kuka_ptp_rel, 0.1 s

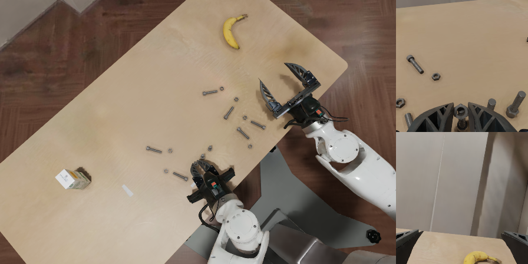R joints -105 -86 90 -105 -7 -5 -8, 504 -234 182, 99 -9 11, -10 -98 16, 79. L joints 44 -46 -1 -106 -77 2 53, 483 85 60, 82 -16 -55, -19 -98 -1, 12. Camera 409 138 892, 17 -15 -97, -69 -73 -1

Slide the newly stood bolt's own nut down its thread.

L: PTP_REL {A1 -0.02, A2 -0.13, A3 -0.01, A4 0.22, A5 -0.01, A6 0.00, A7 -0.07}
L: GRIP(6.0)
